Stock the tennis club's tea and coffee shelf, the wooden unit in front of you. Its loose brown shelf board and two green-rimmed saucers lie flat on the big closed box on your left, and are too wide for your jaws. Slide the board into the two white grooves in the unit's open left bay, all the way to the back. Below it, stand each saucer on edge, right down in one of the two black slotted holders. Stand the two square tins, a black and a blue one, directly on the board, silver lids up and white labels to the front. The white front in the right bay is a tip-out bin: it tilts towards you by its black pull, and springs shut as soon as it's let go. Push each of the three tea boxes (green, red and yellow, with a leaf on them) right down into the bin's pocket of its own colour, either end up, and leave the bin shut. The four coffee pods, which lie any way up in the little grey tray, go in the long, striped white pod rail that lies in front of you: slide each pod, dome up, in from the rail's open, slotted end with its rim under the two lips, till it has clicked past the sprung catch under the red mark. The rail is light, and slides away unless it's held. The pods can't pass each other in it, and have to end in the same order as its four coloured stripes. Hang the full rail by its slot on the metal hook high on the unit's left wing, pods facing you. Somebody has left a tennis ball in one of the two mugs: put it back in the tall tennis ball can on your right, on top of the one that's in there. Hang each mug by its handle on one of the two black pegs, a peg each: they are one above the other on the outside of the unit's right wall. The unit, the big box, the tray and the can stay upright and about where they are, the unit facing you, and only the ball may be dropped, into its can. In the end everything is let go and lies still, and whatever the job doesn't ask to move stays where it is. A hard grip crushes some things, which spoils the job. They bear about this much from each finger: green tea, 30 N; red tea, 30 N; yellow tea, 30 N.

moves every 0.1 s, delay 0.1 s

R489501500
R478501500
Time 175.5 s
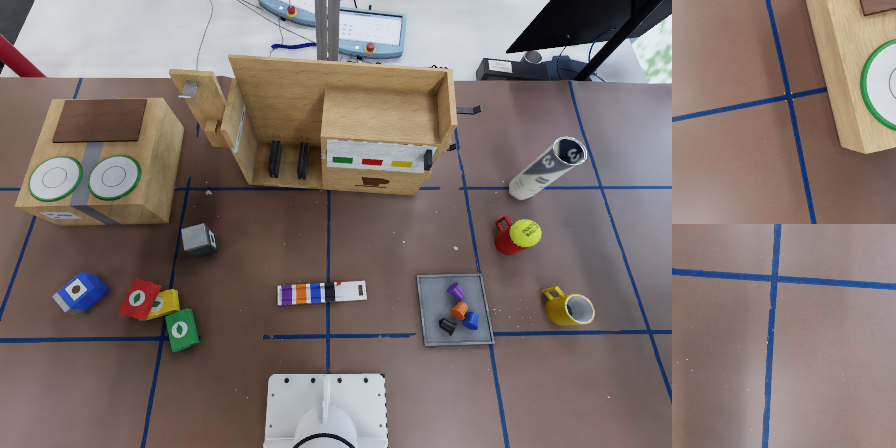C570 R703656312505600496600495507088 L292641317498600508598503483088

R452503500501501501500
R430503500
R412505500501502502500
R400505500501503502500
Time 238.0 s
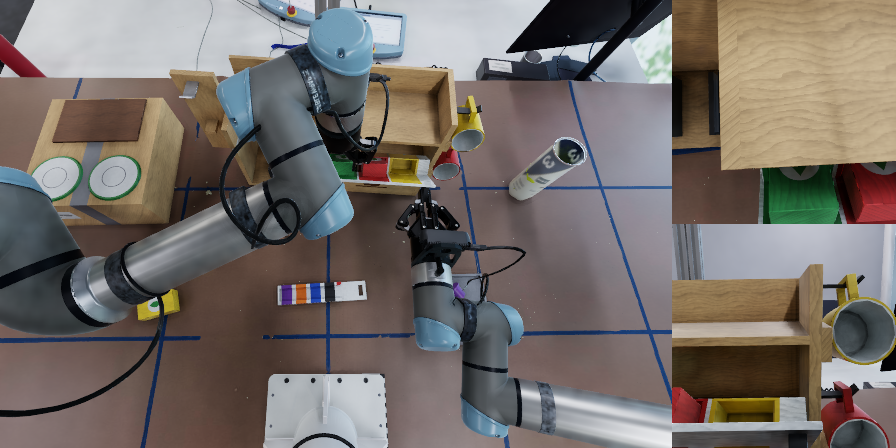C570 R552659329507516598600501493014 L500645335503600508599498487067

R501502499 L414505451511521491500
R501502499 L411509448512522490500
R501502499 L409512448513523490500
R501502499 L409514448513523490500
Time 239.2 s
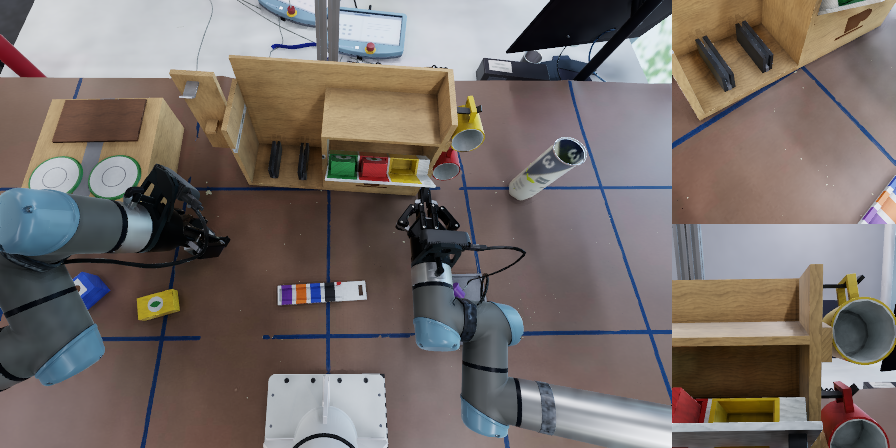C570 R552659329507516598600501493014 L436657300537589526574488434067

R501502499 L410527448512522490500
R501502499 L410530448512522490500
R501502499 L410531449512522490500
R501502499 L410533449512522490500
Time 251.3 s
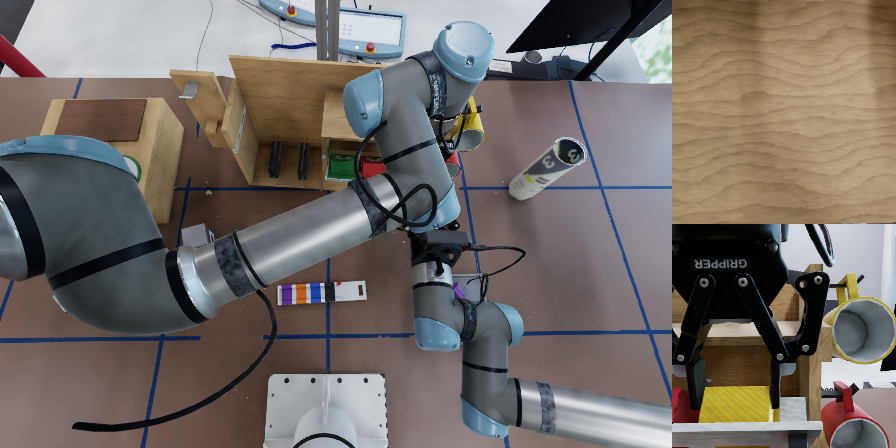C570 R552659328507516598600501493014 L541653340500600504600500493059

R501502500
R501502500
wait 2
L499491495
L499481491
L498462482
L497449475
L476445473502500500491
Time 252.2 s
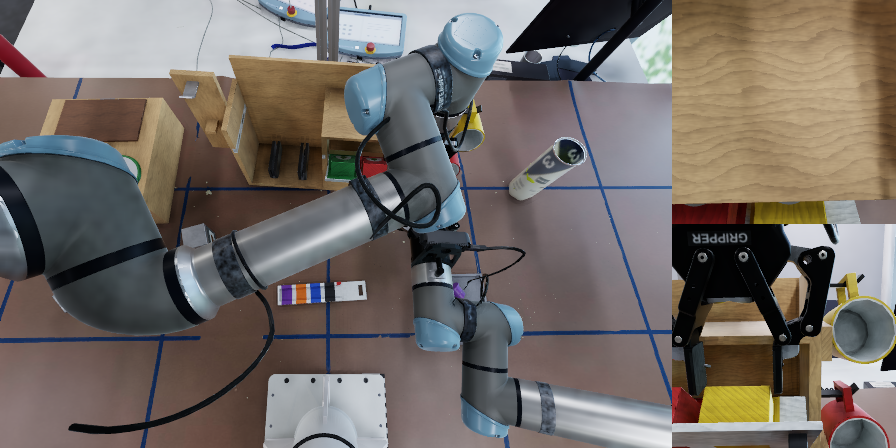C570 R552659328507516598600501493014 L542646337500600504600500493059

L455446472503500500491
R501500501498500500490 L429460477505499500491
R501498501495500500490 L410473482507499500490
R501496502493500500490 L397485486508498500495
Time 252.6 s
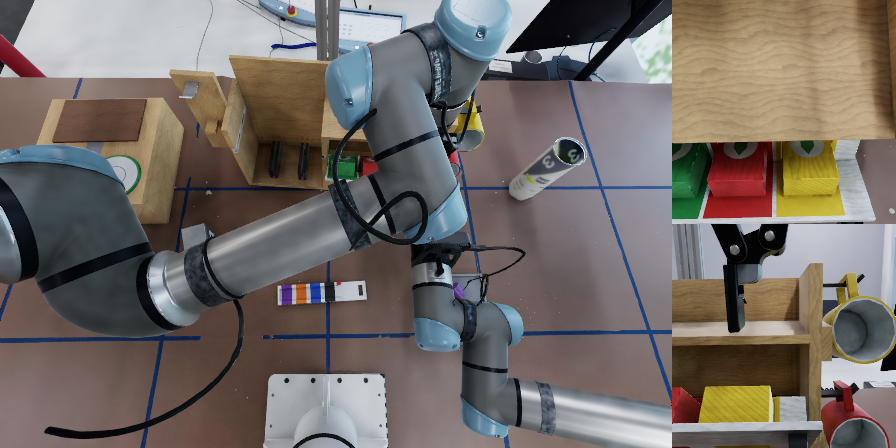C570 R552659328507517598600501493014 L531634331500600507600500493050

R501494504491500500490 L390493489508498500500
R501493504489500501490 L386498491508498500500
R501492505489500501490 L385500491508498500500
R501492505488500501490 L385503491508498500500
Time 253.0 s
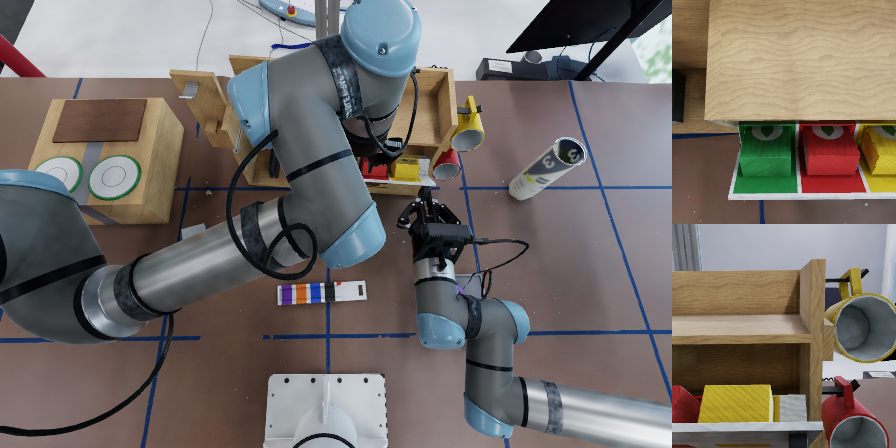C570 R552658329507524597600501493014 L505633328500599514600500495050

R501492505488500501490 L385504491509498500500
R501492505487500501490 L385506491509498500500
R501492506486500501490 L385508491509498500500
R501491507485500501490 L386509491509498500500
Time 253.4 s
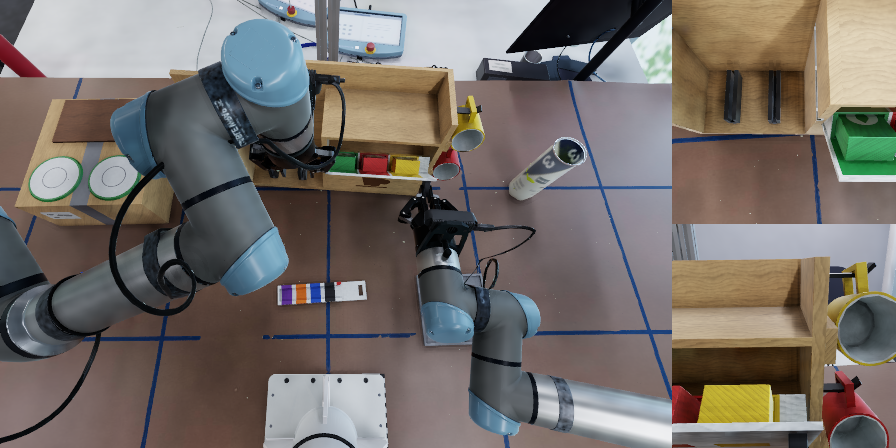C570 R552656330506534594600501493014 L477634326500598521600501496050

R501490508483500501490 L386510491508498500500
R502490509482500501490 L387511491508498500500
R502489510481500501490 L387512491508498500500
R502490511480500501490 L387514491508498500500
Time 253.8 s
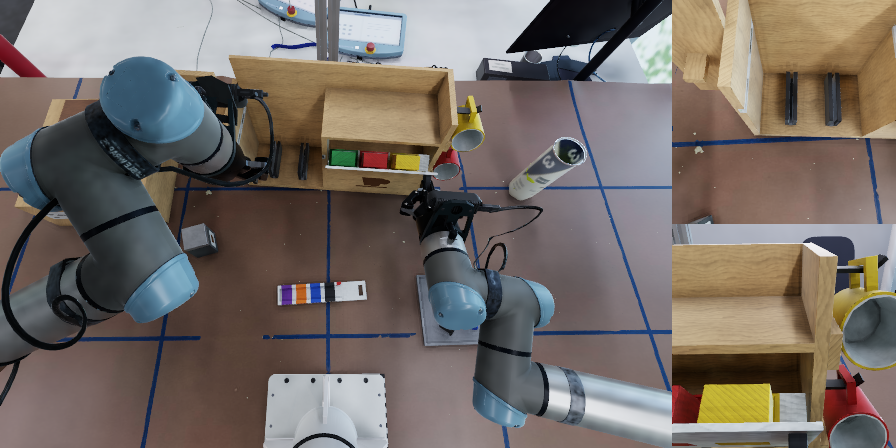C570 R553655332506547588600501493014 L450637324500596527600501498050

R502490511480500501490 L387515491509498500500
R502491512480500501490 L387516491509498500500
R502491512480500501490 L388518491509498500500
R502492512481500501490 L388519491508498500500
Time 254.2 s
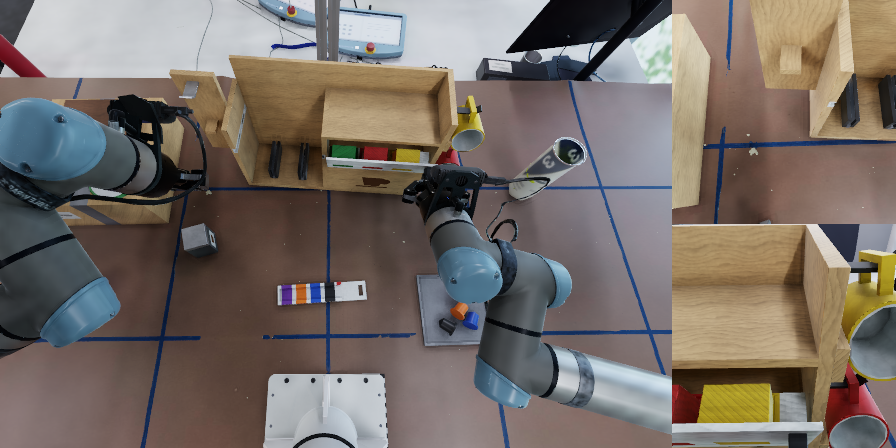C570 R553652335505562579600501493014 L423641322500594534600501500050

R502493511481500501490 L389521491508498500500
R502494510483500501490 L390523491508498500500
R502495509485500501490 L392524491508498500500
R502496509486500501490 L400524492508499500500
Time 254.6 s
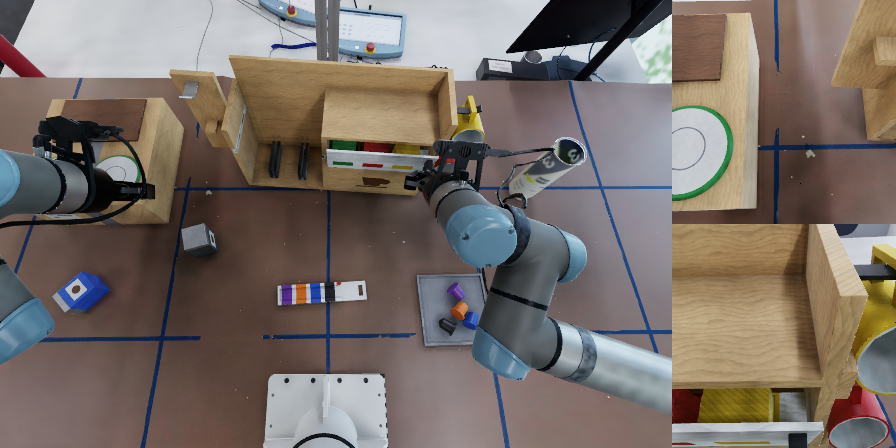C570 R553651338504573568600501493014 L397646320499591541600500501050

R502497509487500501490 L407524492507499500500
R502497509488500501490 L426519494505499500500
R502497509489500501490 L443515495504499500500
R501498506492500500490 L462510496
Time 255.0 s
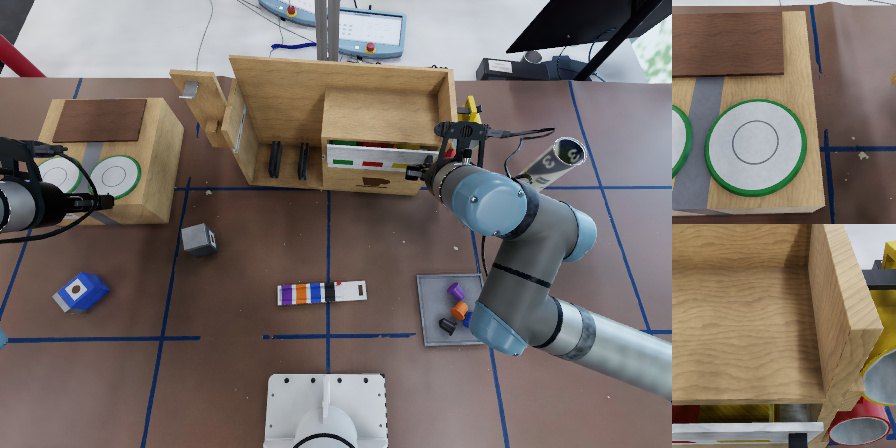C570 R553650339503580560600501493014 L376652319499589545600500502050

R501499504494500500490 L477506498
R501500503497500500490 L487504499
R501500502 L493502499
L495501500
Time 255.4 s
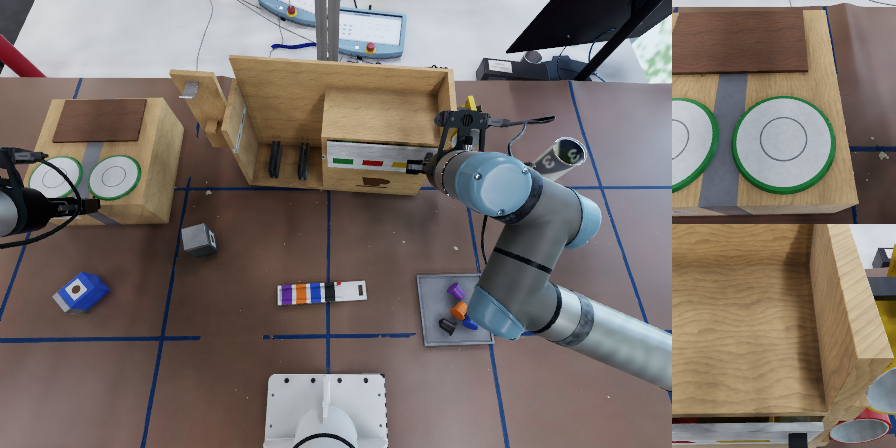C570 R553650340503582557600501493014 L372653318499588547600500502050

L497501500
L497501500
hold
hold
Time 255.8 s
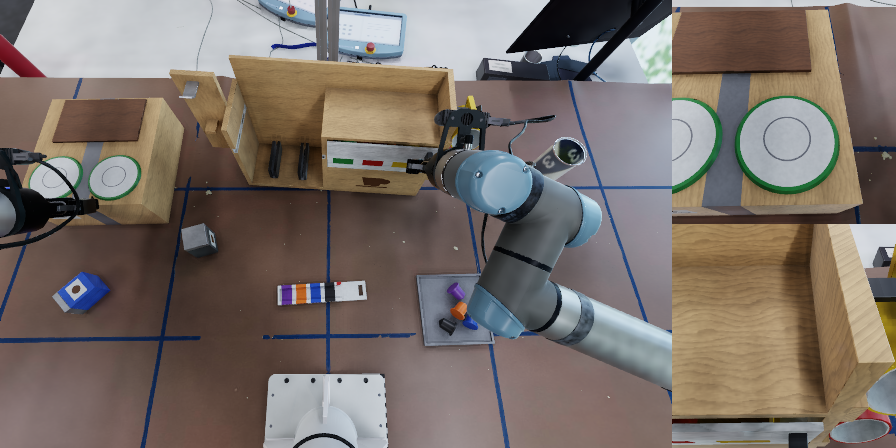C570 R553650341503582557600501493014 L371653318499588547600500503050

hold
hold
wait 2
R501500500500500499522
R501500500500500499522
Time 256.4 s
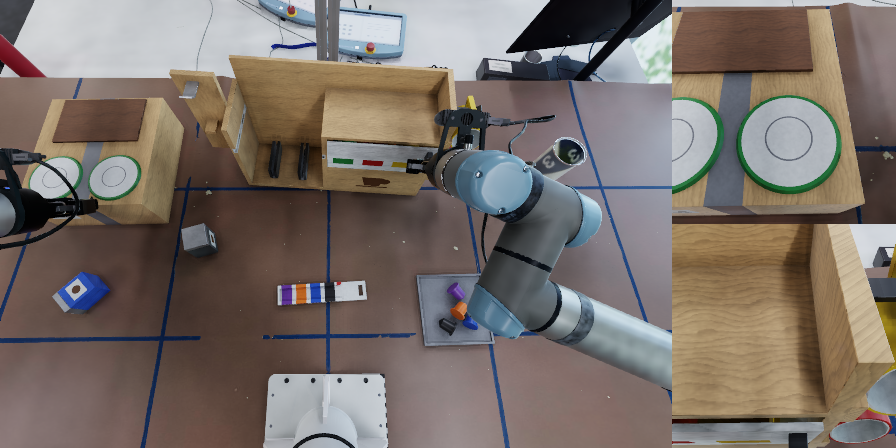C570 R553650341503582557600501493014 L370653318499588547600500503050

R501500500500500499522
R501500500500500499522
R499489494500500500511
R499479487
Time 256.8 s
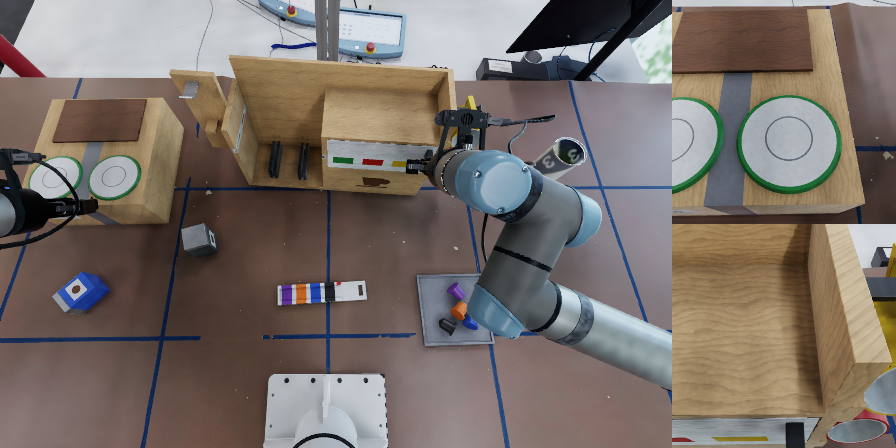C570 R554650340504582556600500493035 L370653318499588547600500503050

R506470465497495500500
R514464446495491499500
R529481430491483497508
R542498419489476496508
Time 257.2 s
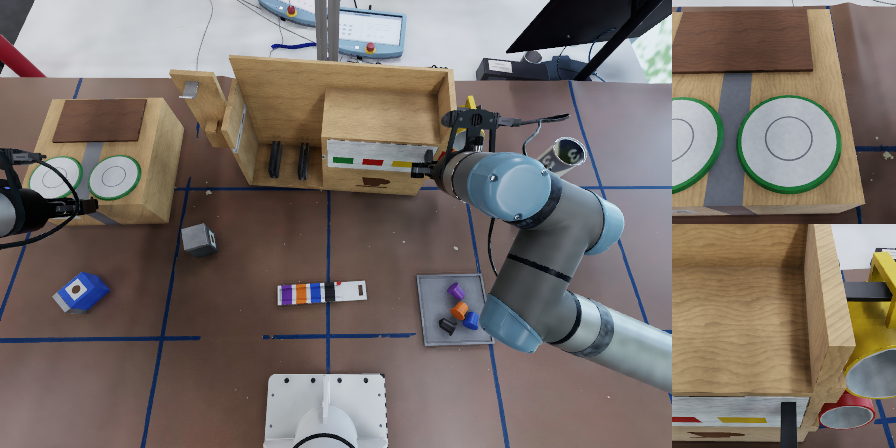C570 R556643332502584554600499498035 L370653318499588547600500503050

R551515414487471495508
R556525412486468495508
R559531411486467494500
R560533410486466494500
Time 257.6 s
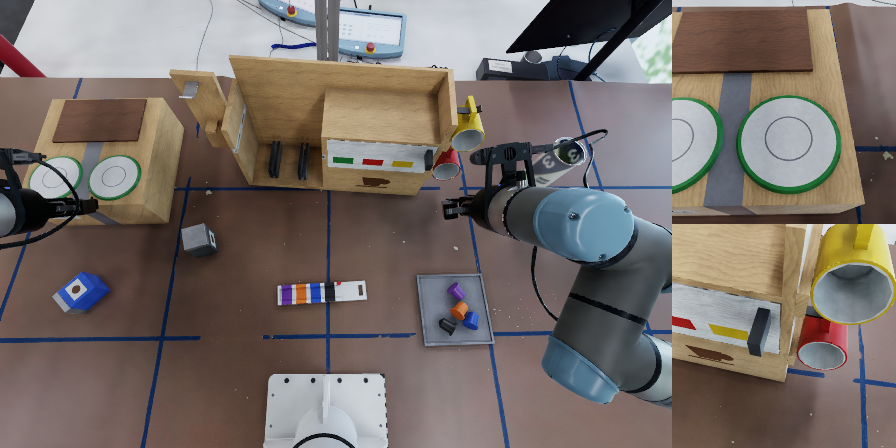C570 R568648311494589544598496522043 L370653318499588547600500503050

R561534410486466494500
R562534410486466494500
R562534410485466495500
R562534410485466495500
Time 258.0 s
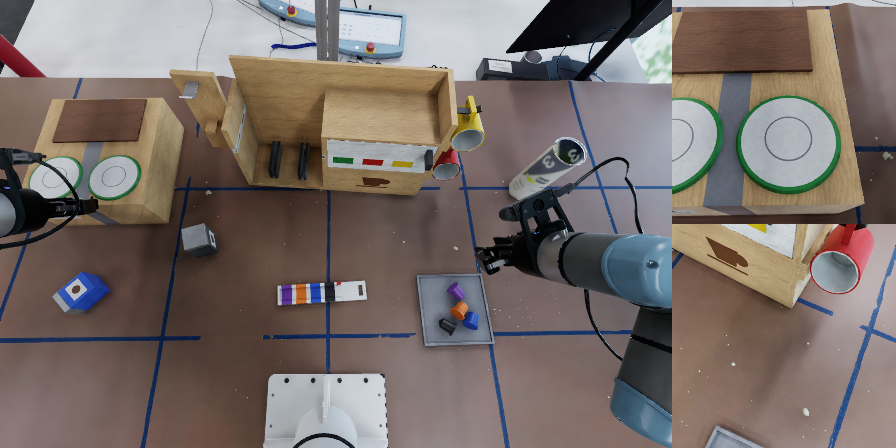C570 R581655292489594533589495546043 L371653318499588547600500503050

R557531417486469495500
R553529424487471495500
R542523440490477496500
R533518454493483497500
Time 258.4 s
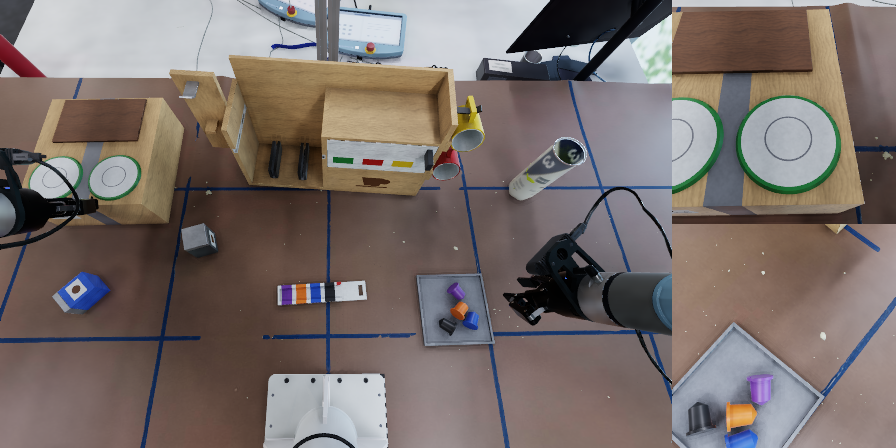C570 R597664270487598517572498570043 L371653318499588547600500503050

R521511470495489498500
R513507482497494499500
R507503491498497500500
R503502495
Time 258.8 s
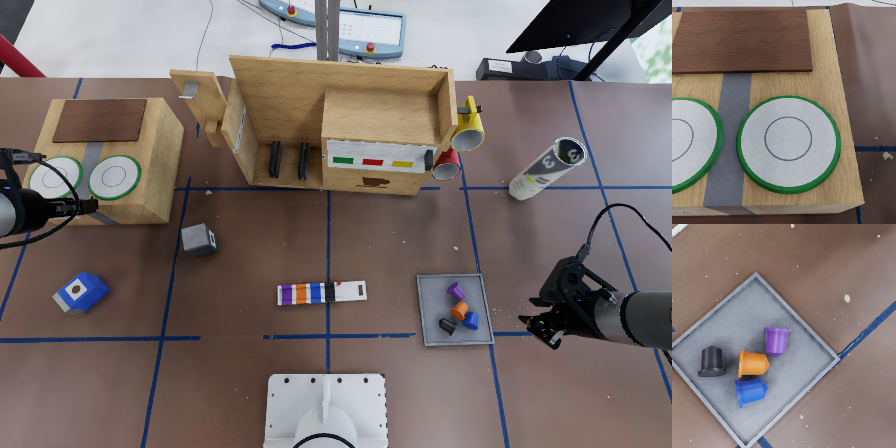C570 R602667263487598512565500576043 L371653318499588547600500503050

R501501498
hold
hold
hold
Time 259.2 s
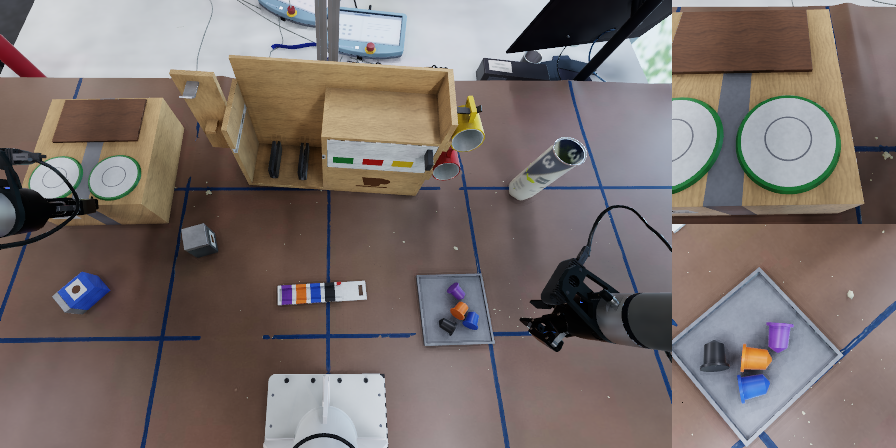C570 R602667263486598511565500576043 L371653318499588547600500503050

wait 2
L500503511
L500505521
L499511547501500500500
L498516569
L497520587502500500500
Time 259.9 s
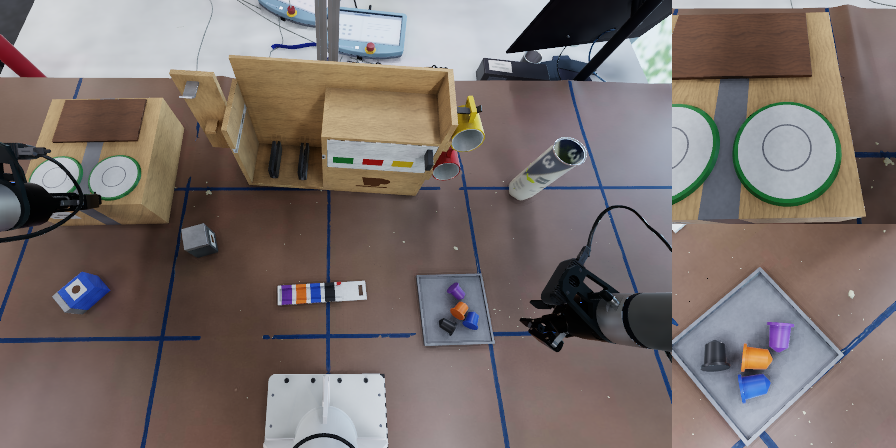C570 R602667263486598511565501576043 L371655325499588547600500502050

L497522599
L497521598503500500500
L497520594
L498520576
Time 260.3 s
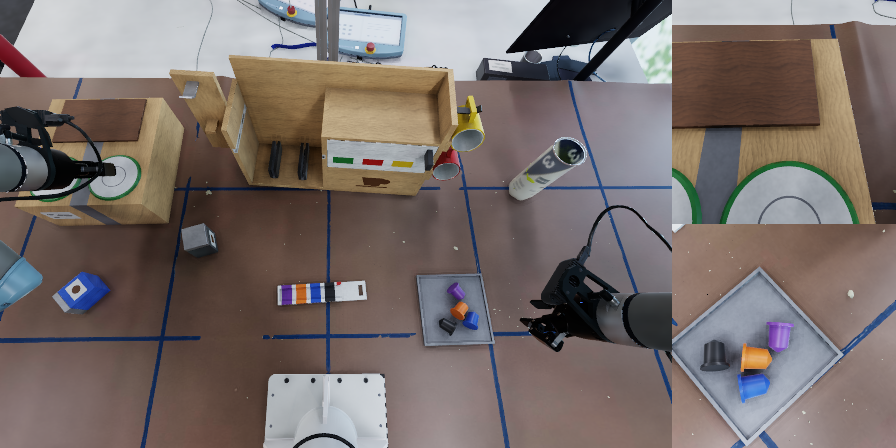C570 R602667263487598511565500576043 L370661347499587548600500502050

L498521559
L498520538
L498520523
L498516512
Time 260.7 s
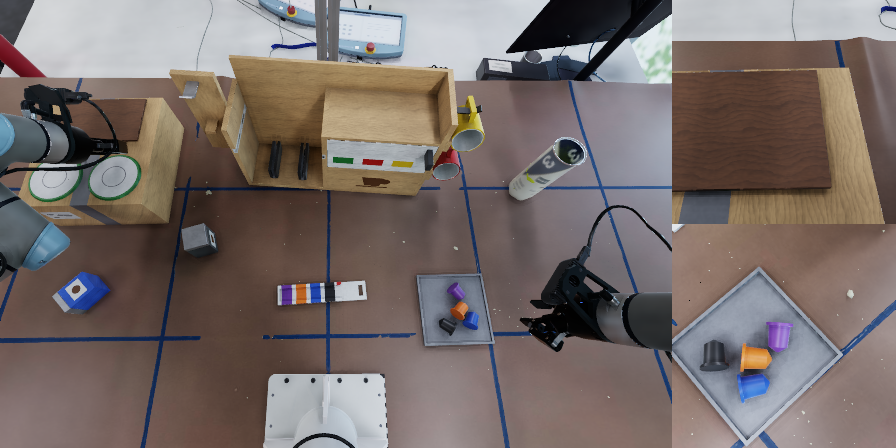C570 R602667263487598511565500576043 L370665360499587549600500502050

L499513506
L499509503
L500506501
L500504501
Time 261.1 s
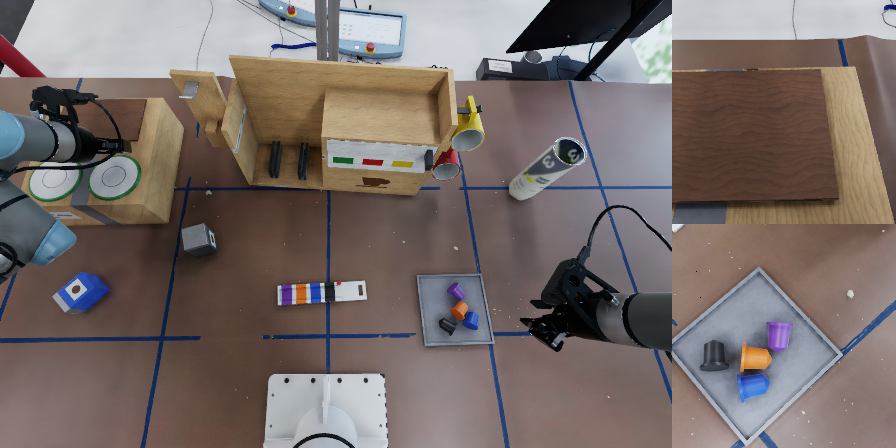C570 R602667263487598511565500576043 L370668362499587549600500502050

L500502501
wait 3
L500500497
L500500493
L500499488
L500498484
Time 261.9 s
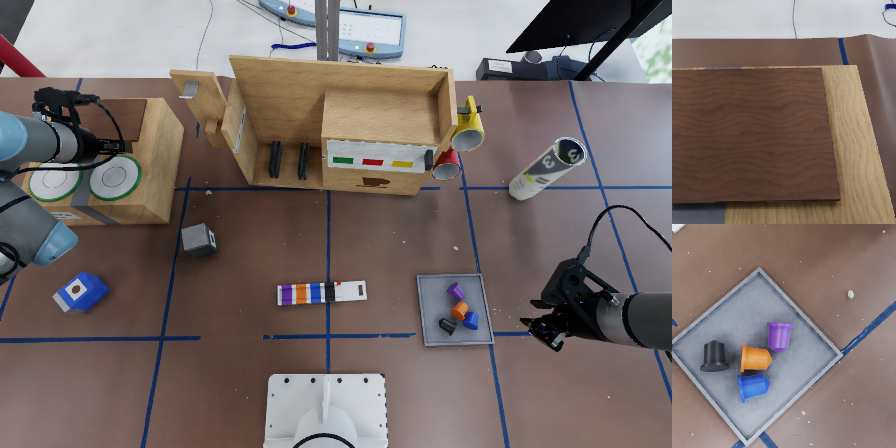C570 R602667263486598511565500576043 L370669361499587549600500502050

L500498479
L500499476
L501499473
L501500471
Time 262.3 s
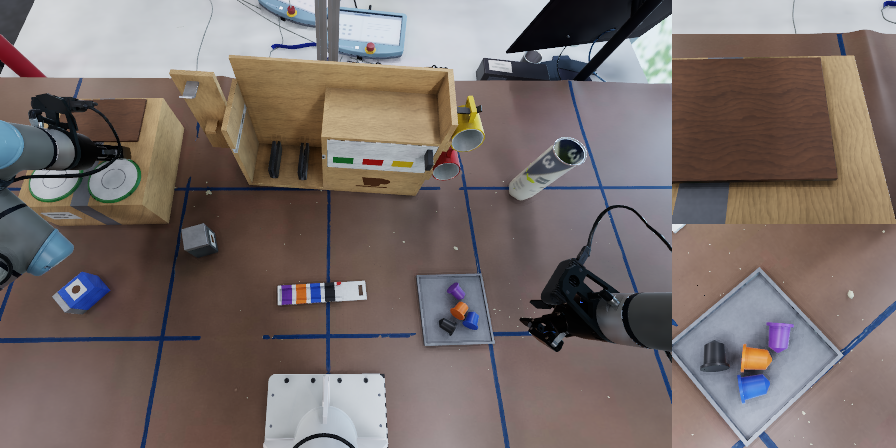C570 R602667263486598511565501576043 L370669357499587550600500502050

L501500471
L500500471
L500499475
L500499479
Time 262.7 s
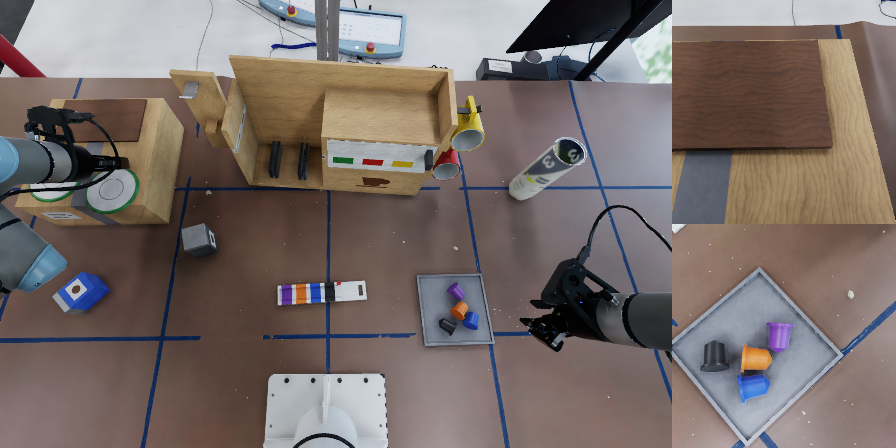C570 R602667263486598511565501576043 L370669350499587549600500502051

L500499485
L500499490
L500499494
L500499497
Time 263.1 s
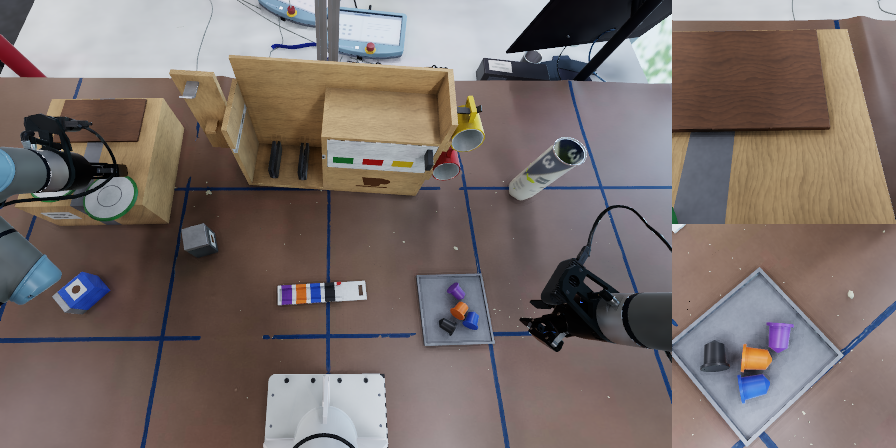C570 R602667263486598511565501576043 L370669346499587550600500502051

hold
hold
hold
hold
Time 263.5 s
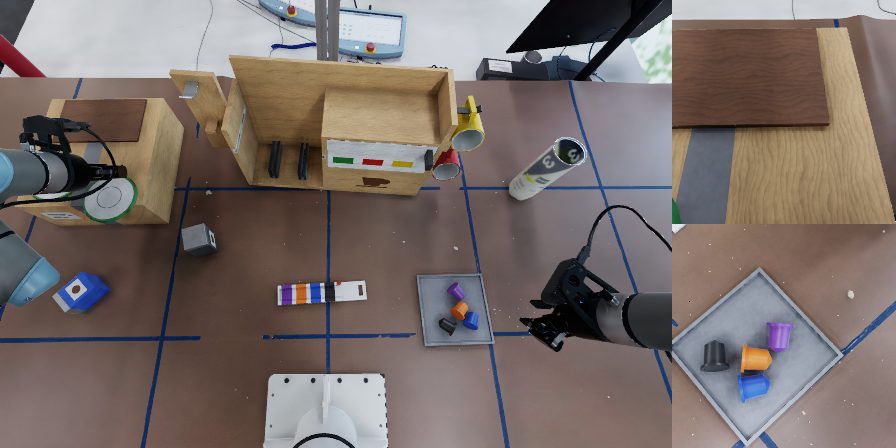C570 R602667263486598511565501576043 L370669346499587549600500503051

hold
L500491503
L500482505
L480478513
L460478521
L436484529
L418492535
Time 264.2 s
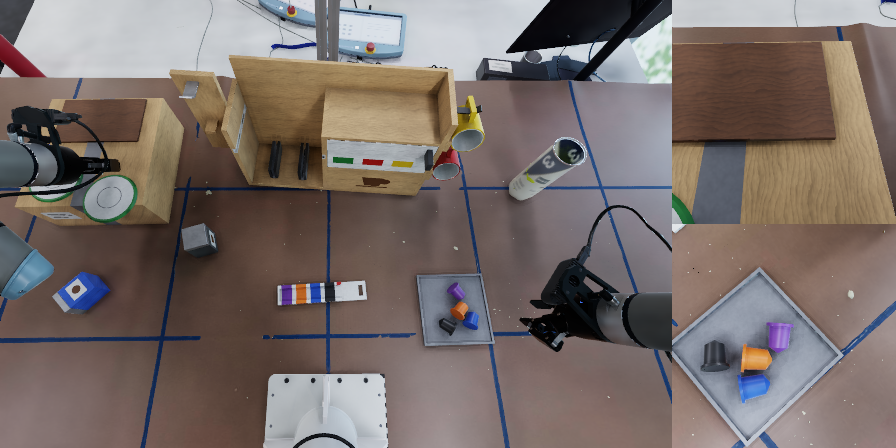C570 R602667263486598511565501576043 L365664349499587549600500502051

L413496537
L413499536
L428505530
L443510523
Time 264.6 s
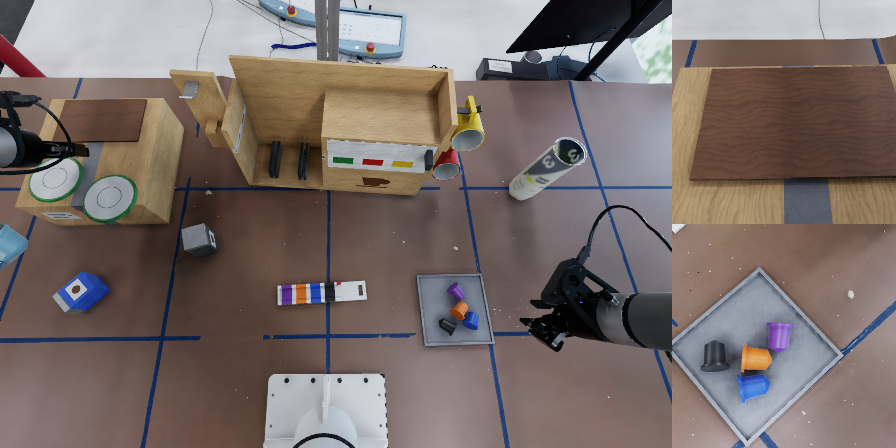C570 R602667263486598511565501576043 L344663358499587549600500503051

L463514515
L477516509
L488515505
L494512503
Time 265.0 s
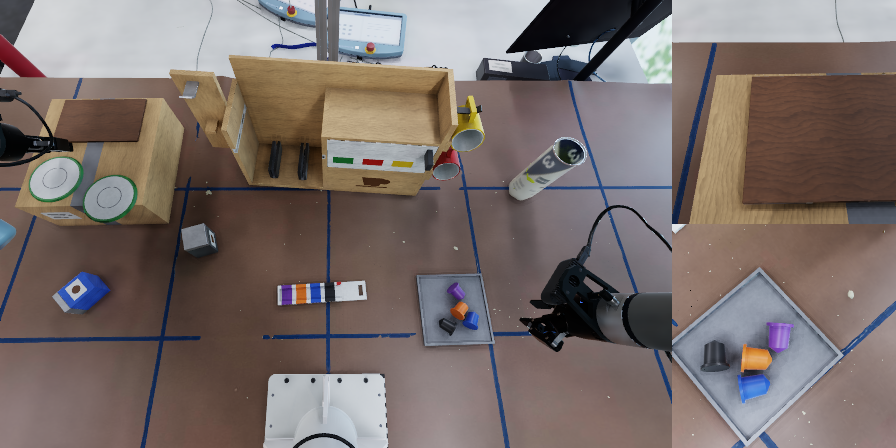C570 R602667263486598511565501576043 L336666361499587549600500502051

L497509502
L499506501
L500504500
L500502500
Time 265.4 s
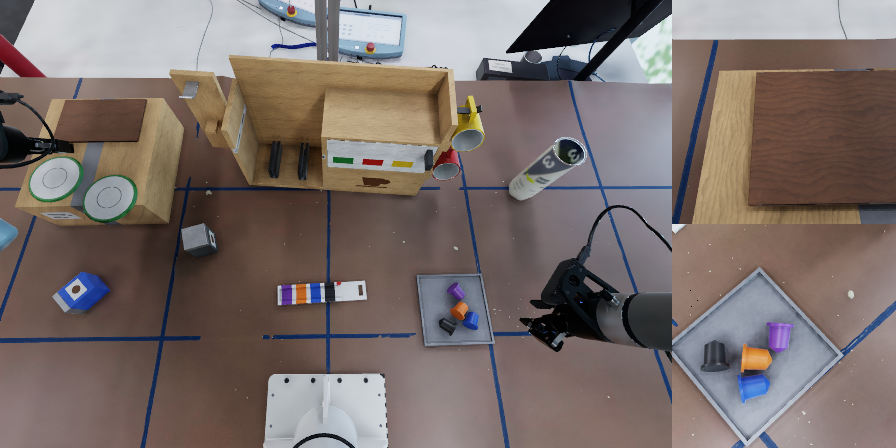C570 R602667263486598511565501576043 L335668362499587549600500503051

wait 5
L500500497
L500500493
L500500488
L501499484
L501499479
